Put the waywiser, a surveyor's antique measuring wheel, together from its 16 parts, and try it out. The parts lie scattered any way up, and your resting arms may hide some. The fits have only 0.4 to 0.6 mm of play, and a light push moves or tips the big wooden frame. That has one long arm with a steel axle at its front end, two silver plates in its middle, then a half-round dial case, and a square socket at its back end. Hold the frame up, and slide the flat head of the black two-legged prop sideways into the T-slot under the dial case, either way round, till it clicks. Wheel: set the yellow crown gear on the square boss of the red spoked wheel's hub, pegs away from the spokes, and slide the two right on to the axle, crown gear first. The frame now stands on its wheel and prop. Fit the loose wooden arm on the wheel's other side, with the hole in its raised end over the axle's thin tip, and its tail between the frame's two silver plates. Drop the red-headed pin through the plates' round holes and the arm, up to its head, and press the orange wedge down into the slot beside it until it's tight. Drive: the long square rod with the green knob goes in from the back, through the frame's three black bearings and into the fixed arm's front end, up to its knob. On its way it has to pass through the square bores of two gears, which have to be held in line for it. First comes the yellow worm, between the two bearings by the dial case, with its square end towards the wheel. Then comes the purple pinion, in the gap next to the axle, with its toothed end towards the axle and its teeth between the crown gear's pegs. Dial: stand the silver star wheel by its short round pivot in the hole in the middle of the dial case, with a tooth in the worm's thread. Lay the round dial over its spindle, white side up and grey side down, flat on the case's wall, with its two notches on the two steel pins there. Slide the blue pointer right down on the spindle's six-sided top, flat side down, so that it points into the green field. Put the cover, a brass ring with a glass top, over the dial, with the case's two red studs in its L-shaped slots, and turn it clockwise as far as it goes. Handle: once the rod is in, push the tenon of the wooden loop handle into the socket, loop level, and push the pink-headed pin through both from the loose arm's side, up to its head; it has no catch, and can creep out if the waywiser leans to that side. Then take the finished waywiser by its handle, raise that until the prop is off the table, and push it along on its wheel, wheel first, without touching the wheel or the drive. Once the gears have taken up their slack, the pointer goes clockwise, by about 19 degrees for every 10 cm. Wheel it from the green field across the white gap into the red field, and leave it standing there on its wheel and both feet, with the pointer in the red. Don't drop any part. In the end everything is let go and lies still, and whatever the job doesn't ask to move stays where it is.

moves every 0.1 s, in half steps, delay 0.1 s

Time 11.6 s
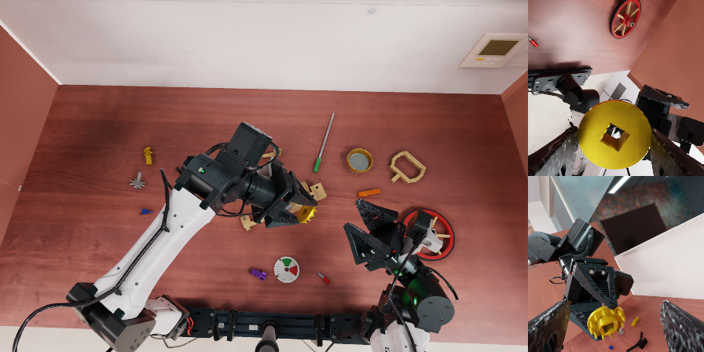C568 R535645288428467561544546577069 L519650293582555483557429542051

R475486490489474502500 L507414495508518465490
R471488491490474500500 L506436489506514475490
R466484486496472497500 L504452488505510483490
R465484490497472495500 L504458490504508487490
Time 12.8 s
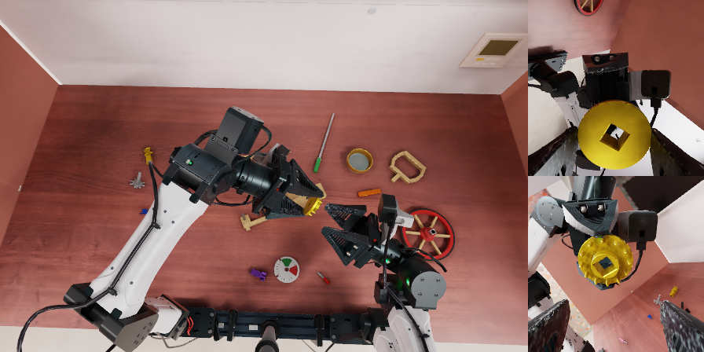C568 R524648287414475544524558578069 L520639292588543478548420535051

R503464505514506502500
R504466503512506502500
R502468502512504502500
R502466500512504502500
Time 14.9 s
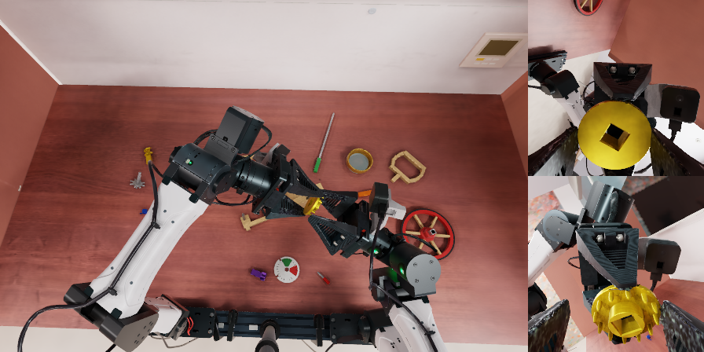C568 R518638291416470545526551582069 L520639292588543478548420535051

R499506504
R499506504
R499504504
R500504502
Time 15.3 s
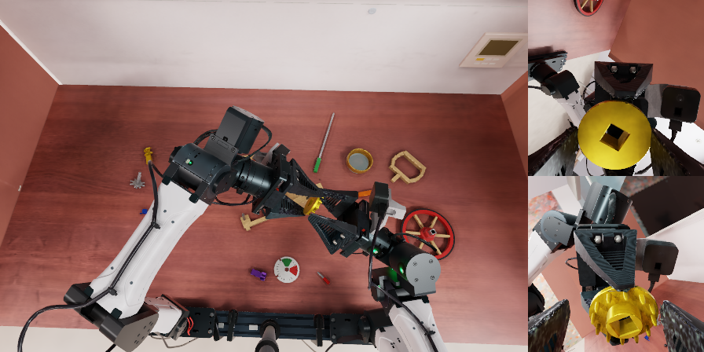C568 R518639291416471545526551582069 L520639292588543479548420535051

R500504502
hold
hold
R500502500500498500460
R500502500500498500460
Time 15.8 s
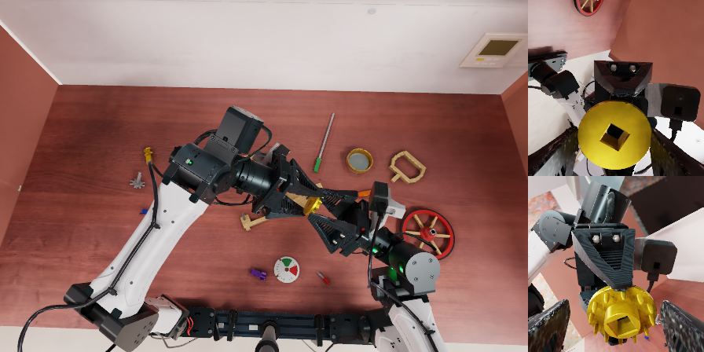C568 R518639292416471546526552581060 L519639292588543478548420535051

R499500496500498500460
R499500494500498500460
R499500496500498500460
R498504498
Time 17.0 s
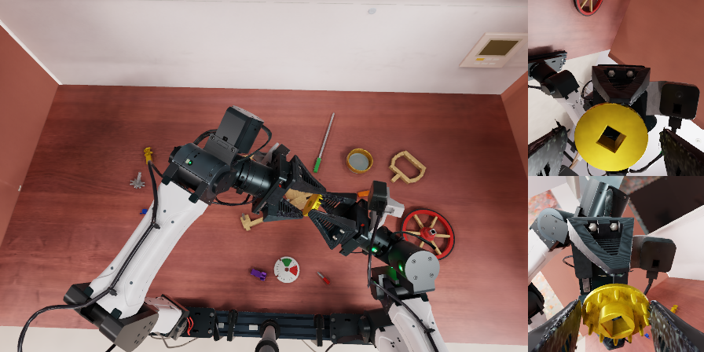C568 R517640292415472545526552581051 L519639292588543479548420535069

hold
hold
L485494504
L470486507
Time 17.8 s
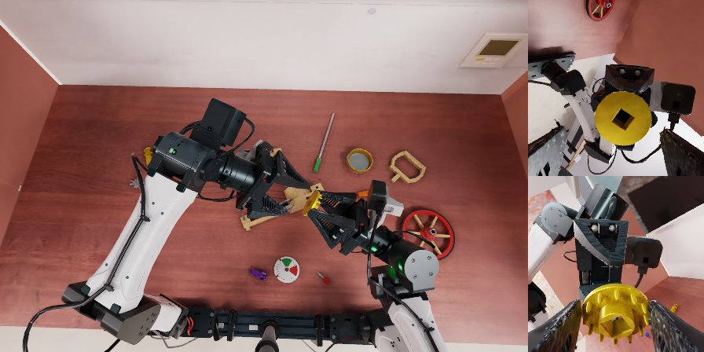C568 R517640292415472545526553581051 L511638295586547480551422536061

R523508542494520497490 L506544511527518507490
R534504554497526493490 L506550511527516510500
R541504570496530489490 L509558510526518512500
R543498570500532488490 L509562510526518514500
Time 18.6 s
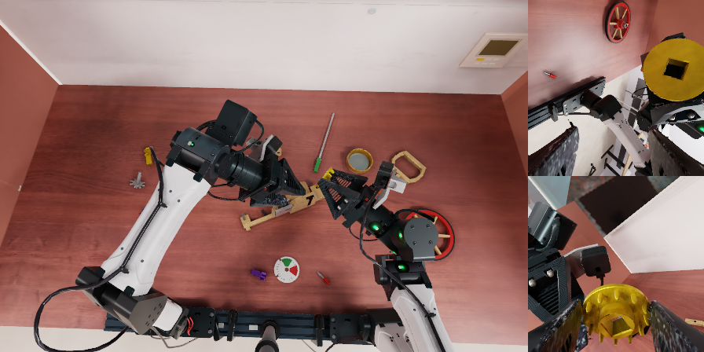C568 R527650312429489569549563561051 L512653299577561483562422503051

R559508562497532479490 L502568511528520517500
R556506556499530480490 L503564509526520516500
R560508553500530478490 L501566508525520518500
R564512553496528475490 L500568510527522519500
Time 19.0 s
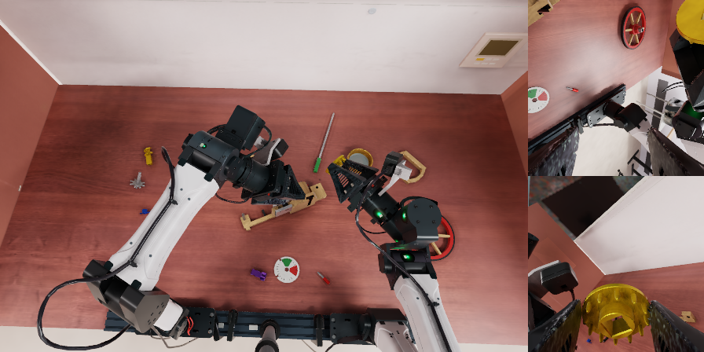C568 R535655320439500579562562548051 L513662301572568486567427487051

R563512549496526477490 L499564508525520518500
R565514545496524475490 L497566508525522518500
R568518542494524475490 L494568509525524518500
R563514537494522477490 L495564507523522518500
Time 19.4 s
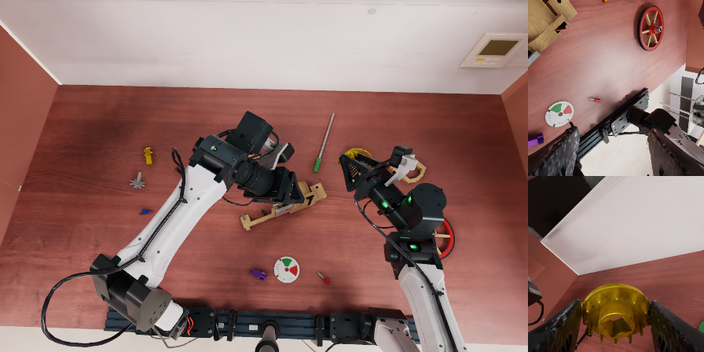C568 R545662328451514586573560532051 L513670302565575489570435470051

R565516533492522474490 L495566507523524520500
R570520532490520474490 L495566505525524520500
R566516529492518474490 L495560505521524518500
R569520526488518474490 L491562503521524520500
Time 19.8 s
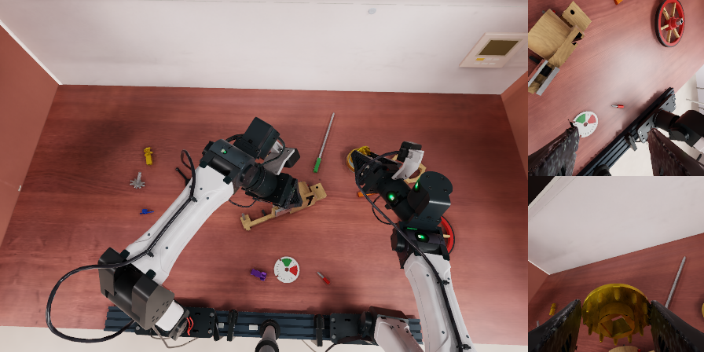C568 R553668332461526588581556519051 L512677304559580492571444456051

R572524520486516473490 L491564505523526522500
R568516519490514474490 L491560503521524520500
R569520513486514473490 L489560502521526522500
R571526510482512473490 L487562504521528522500
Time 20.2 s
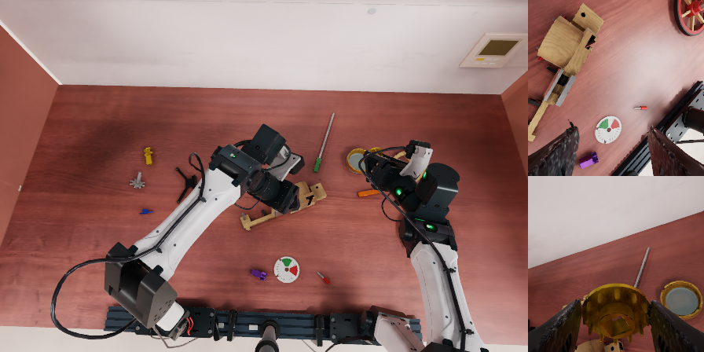C568 R563676334473540587587549504051 L511684305552585496569456443051

R565520509486510475490 L488556502519526521500
R570522504484510475490 L488558502519526521500
R571526498480508474490 L486560502520528524500
R565520499484506477490 L486554502519526521500
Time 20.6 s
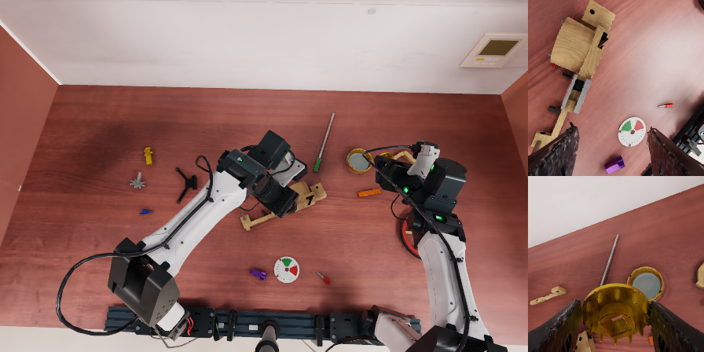C568 R574685333485557581592539490051 L510692306543590500563470429051

R566522495482504477490 L484556499518528523500
R569526487476504476490 L484558501518530523500
R563520488479504478490 L484552499516526523500
R563520484479502478490 L482556499516528525500
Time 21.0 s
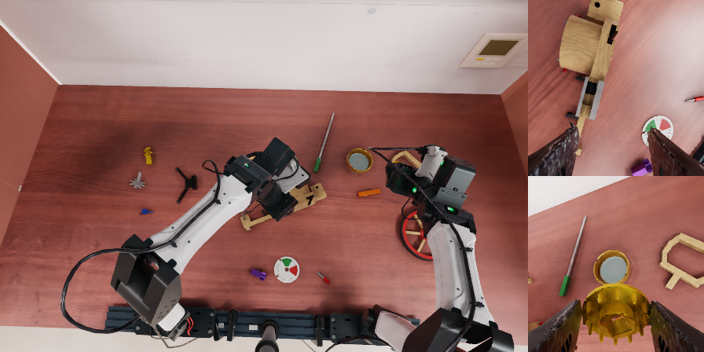C568 R584692330494570571594528480051 L508698307536593504555483419051

R567524477475500480490 L482556501518530525500
R560520480477500482490 L484552499514526523500
R559522473474498484490 L489560506511522518500
R560522465470496485490 L496566513512520514500
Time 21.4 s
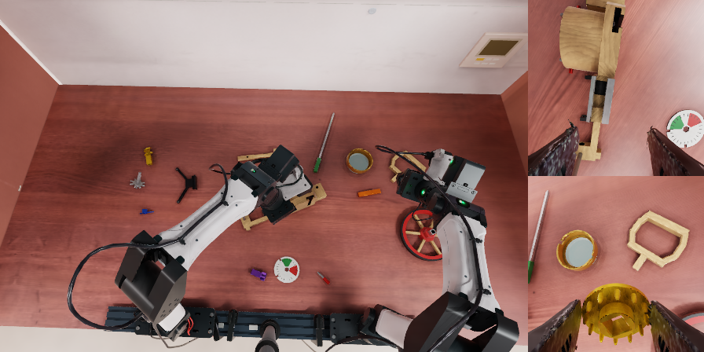C568 R592698325500581559595518474051 L507704309529595509546495411051

R553516472476496486490 L496560510508516513500
R554518466474494486490 L492544499502510512500
R554520456469492489490 L493524493501506508500
R549514463475492490490 L495516493499504506500
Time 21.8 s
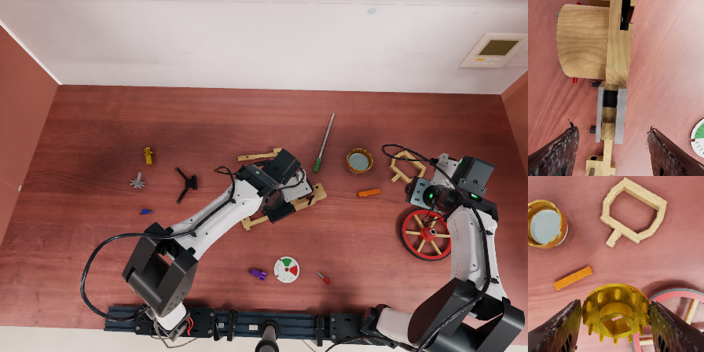C568 R598703318503589546595511472051 L507710311527596512541500409051

R549516460473492491490 L495516491497504506500
R545516449468490495490 L495514491497504506500
R539512458474490496490 L495514491497502506500
R539508460476490496490 L495512491
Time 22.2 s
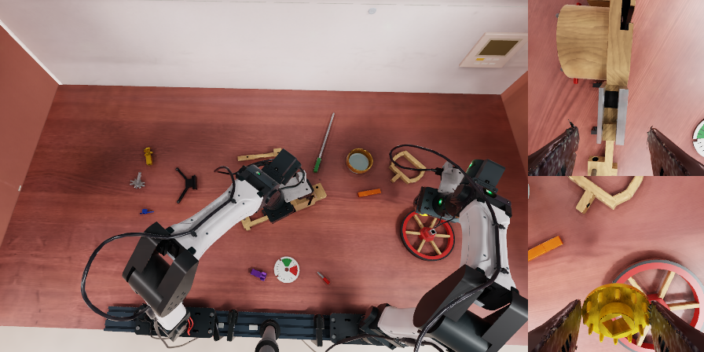C568 R605708309504596527596503472051 L507711311526596512540500408051

R533504461476488498490 L495510493
R531504461476488500490 L497508495
R528504468482490499490 L497504495
R523502471484490499490 L497502495
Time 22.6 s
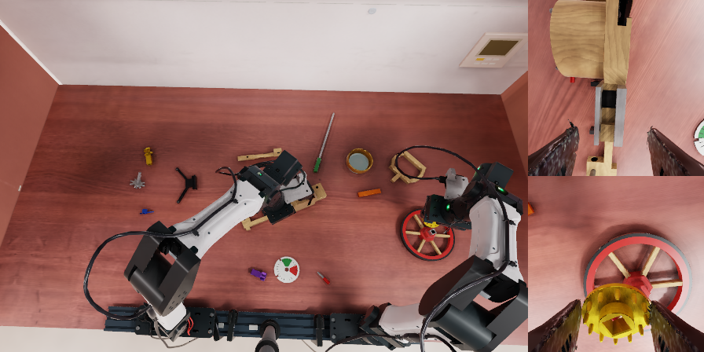C568 R608709303503599515597501475051 L507712311525596511540500408051

R518500475486490502490
R516500478488490502490
R513500480489490502490
R511500480489492504490
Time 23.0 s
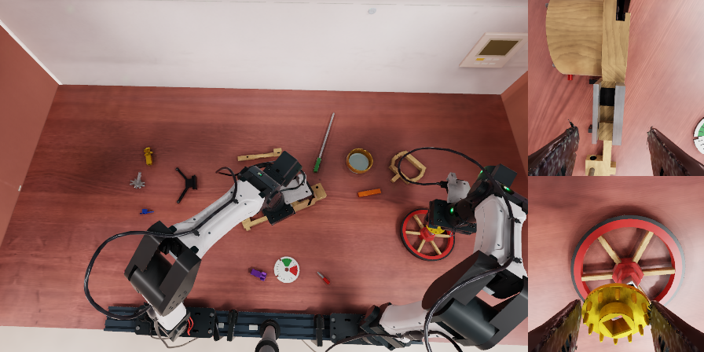C568 R610710298502600507598499479051 L506712310524596510540500408051

R511498482489492504490
R511498482489492504490
R510498487491494503490
R510498491496496501490
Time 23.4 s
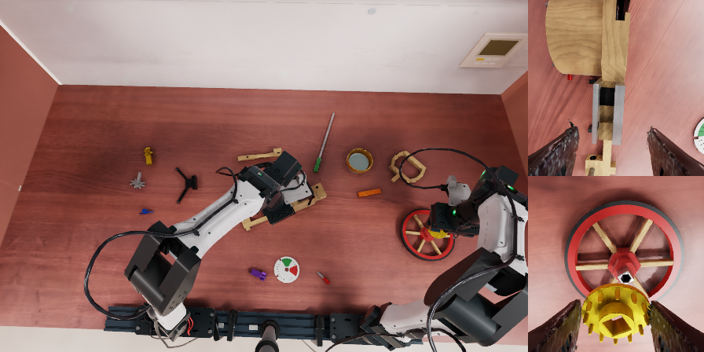C568 R611710295501600501598499482051 L506712310524596510540500408051

R507496497
R505496497
R505496497
R505496497
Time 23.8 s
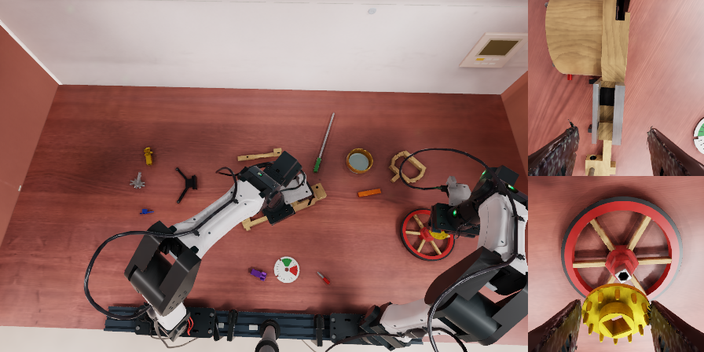C568 R611710295502600501598499482051 L506712310524596510540500408051

R504498499
hold
hold
hold
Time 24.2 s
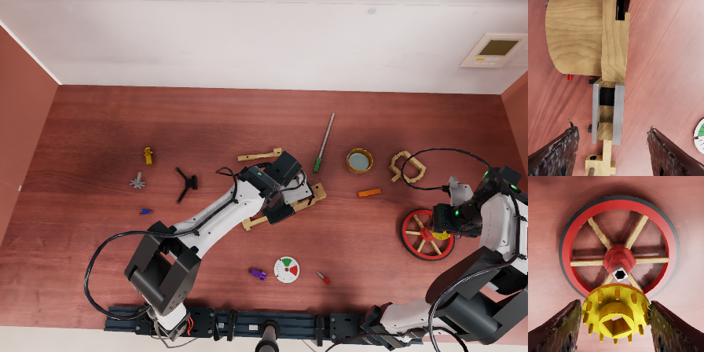C568 R612710295501600500599499483051 L506712310524596510540500408051

hold
R490508500498500500490
R482516499494500497490
R482526501490498486490
R481534503486496475490
R484540497482496475490
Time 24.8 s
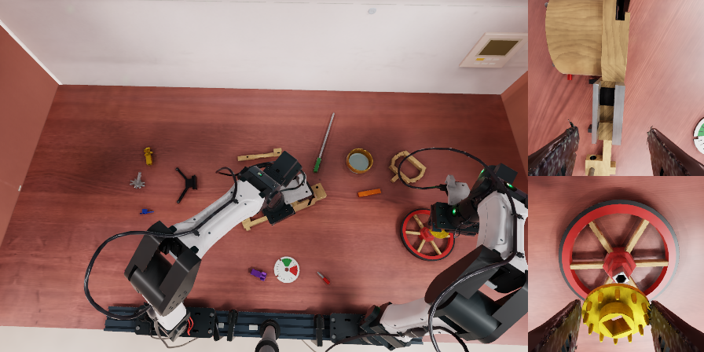C568 R611711297505600500599495485051 L506712310524596510540500408051

R490536488482500477490
R494534485483502479490
R495532483485504483490
R498526486485502481490
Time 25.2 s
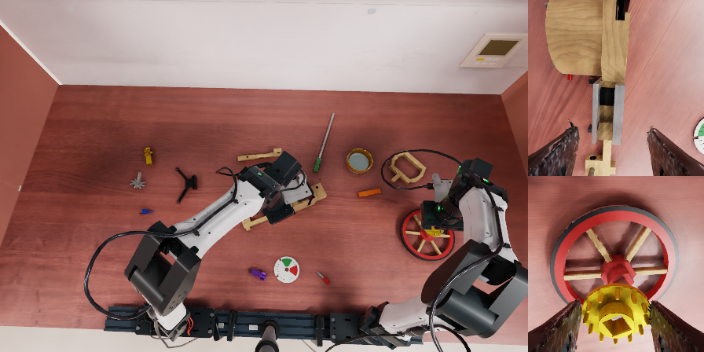C568 R610715298517598494598482490051 L506712310524596510540500408051

R504522490486500477490
R505520493486500475490
R504518490487500480490
R501518484490502486490
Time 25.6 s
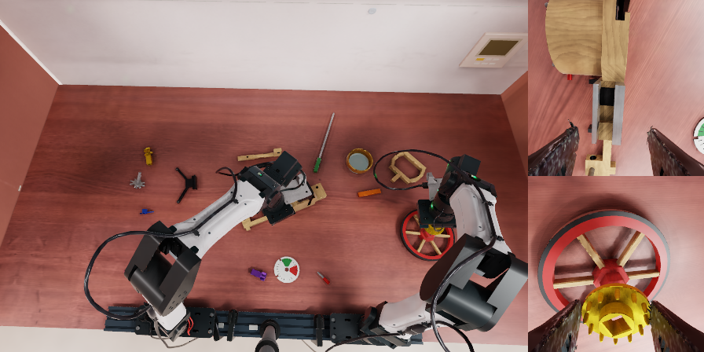C568 R612716299527596490596472493051 L506712310524596510540500408051

R499516484491504490490
R495514483493504495490
R492514485495504495490
R490514486494502497490
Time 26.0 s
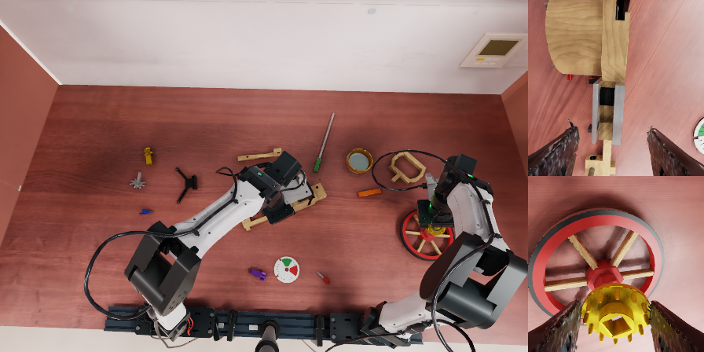C568 R613716299529595489595470492051 L506712310524596510540500408051

R490514486494502497490
R493510491
R497506493
R498504498
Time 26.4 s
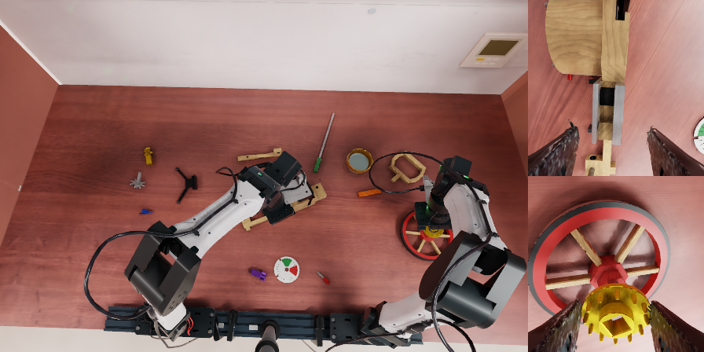C568 R612718297530594487595469492051 L506712310524596510540500408051

R500502498
hold
hold
R500506498
R503514496
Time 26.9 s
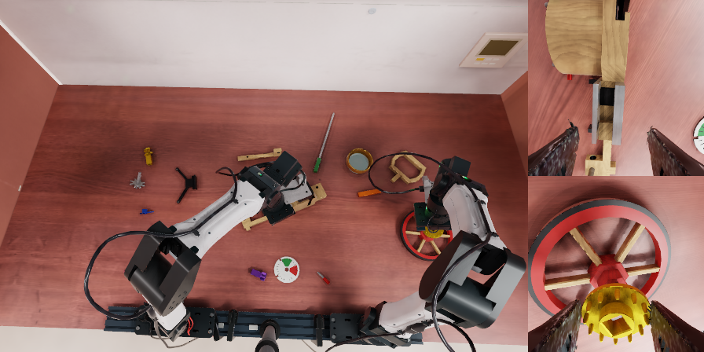C568 R612718297531594487594468492051 L506712310524596510540500408051

R501516496502500502490
R501516496
R501514496
R501514496
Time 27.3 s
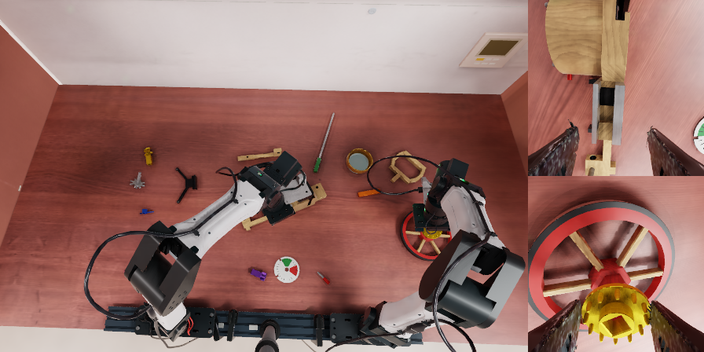C568 R612720297531594488594468492051 L506712310524596510540500408051

R503510496
R505508495
R509506495
R511504494
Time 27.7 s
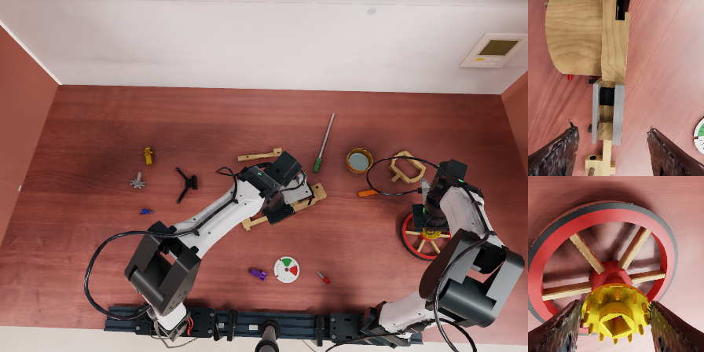C568 R612721297531594488594468491051 L506712310524596510540500408051

R511504492
R511504494
R509504495
R507504495
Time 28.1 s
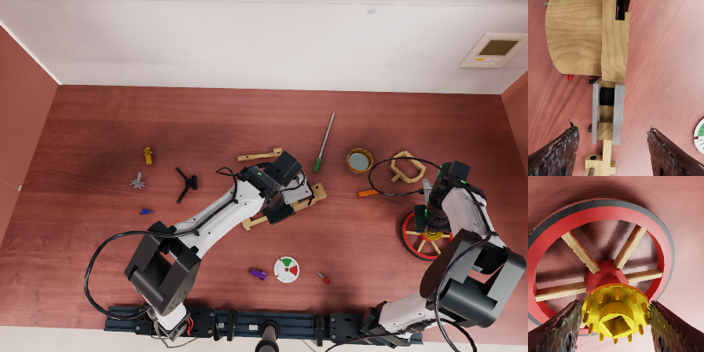C568 R613721297531594487594468491051 L506712310524596510540500408051

R507504497
R507504497
R505504497
R505504497
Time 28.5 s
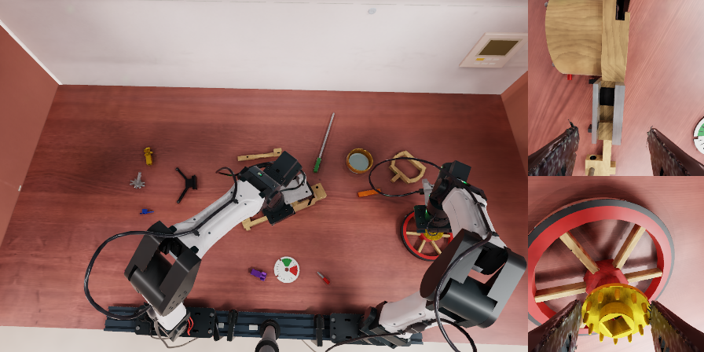C568 R613721296531594487594468493051 L506712310524596510540500408051

R505504497
R505504497
R504504499
R504504499
R504504499
R504504499
R502504498
R504504499
R503504496504500513490
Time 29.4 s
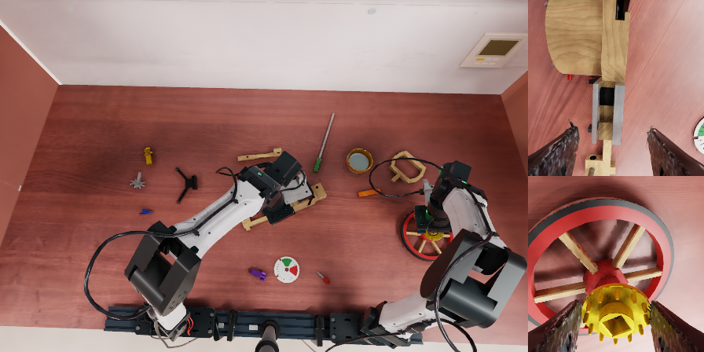C568 R613721296531594487594468493051 L506712310524596510540500408051

R501504496508496524490
R500506498511496532490
R493510503514492541490
R491510505514492541490
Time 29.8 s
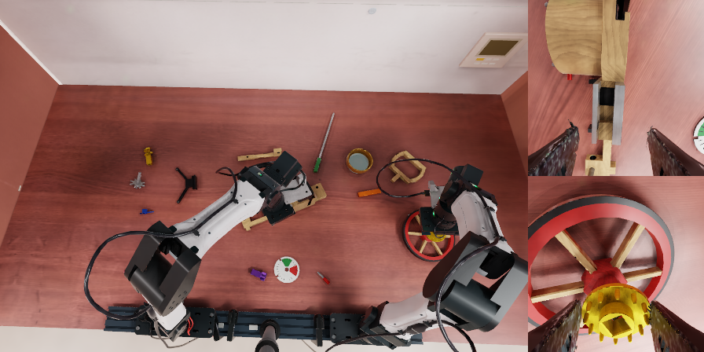C568 R615721295523597491597476491051 L506712310524596510540500408051

R493512507515494541490
R489506514516494537490
R489506514515494533490
R489506516510492524490
